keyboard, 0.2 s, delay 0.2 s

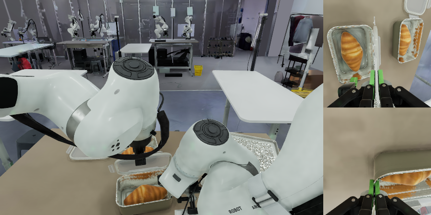R 33 514 445, -19 91 38, -98 -14 -17, 4. L -71 378 452, -8 90 44, -17 -44 88, 4. Camera 573, 0 44 90, 100 1 0

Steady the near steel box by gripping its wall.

R> x2 L> d2 f6 s11 k1 x4
